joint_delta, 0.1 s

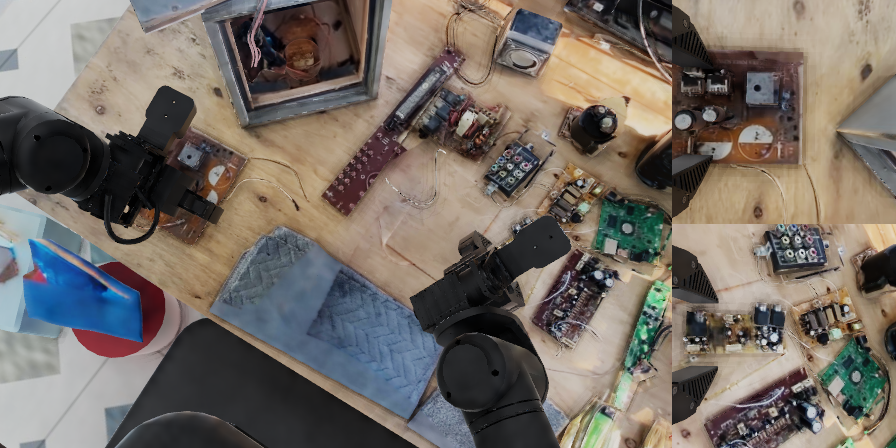R joints -15 -15 53 -76 -77 3 -61, 411 -91 24, 43 -13 -89, -43 -90 -7, 61. L joints 7 58 -30 -98 88 40 38, 263 344 13, 12 4 -99, 6 -100 -4, 81. Camera 162 19 1003, 18 11 -98, 53 -85 0

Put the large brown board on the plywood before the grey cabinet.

R494511502529505495516499 L495493495514491499494458
